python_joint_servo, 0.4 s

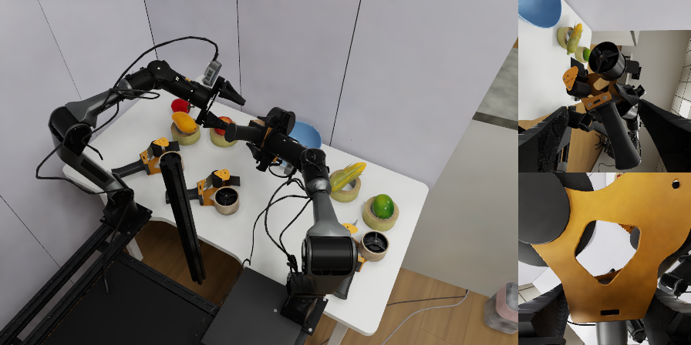R joints 29 68 -52 79 37 43, 250 -29 361, 37 89 -28, -70 7 -71, 73. L joints -19 73 -71 -59 60 -24, 254 49 392, 23 -87 -43, 24 -38 90, 96. Camera -435 -399 1144, 56 30 -77, 48 -88 1
right.servo_j([0.506, 1.187, -0.909, 1.371, 0.641, 0.748])
right.gripper.move(0.073)
left.servo_j([-0.336, 1.275, -1.231, -1.035, 1.046, -0.421])
left.gripper.move(0.096)

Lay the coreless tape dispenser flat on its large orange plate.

right.gripper.move(0.040)
left.servo_j([-0.394, 1.154, -1.090, -1.197, 0.993, -0.619])
left.gripper.move(0.097)
